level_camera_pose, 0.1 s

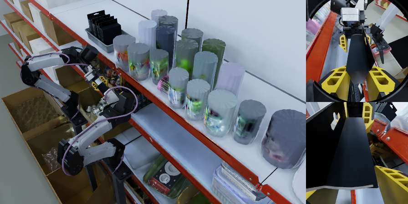R -192 878 1001, -34 26 90, 75 -51 43, 67. L -259 836 1055, 63 50 -59, -77 47 -43, 30. Camera 1118, 0 67 75, 100 0 0
R452719500466526590575449543067 L435709514563550441423547457030

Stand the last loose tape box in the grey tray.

R452721500465527590575451544068 L436708514564549441424548457000
